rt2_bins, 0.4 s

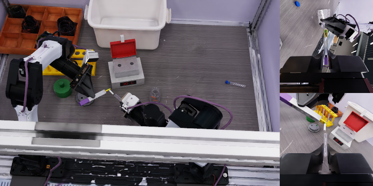R 251 0 96, 67 74 -10, 73 -61 30, 11. L 245 114 157, -34 -83 -44, -17 -41 90, 14. Camera -391 -88 1284, 50 2 -87, 5 -100 0

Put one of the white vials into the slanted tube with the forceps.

0 128 128 128 128 128 128 255 128 126 123 125 129 129 255
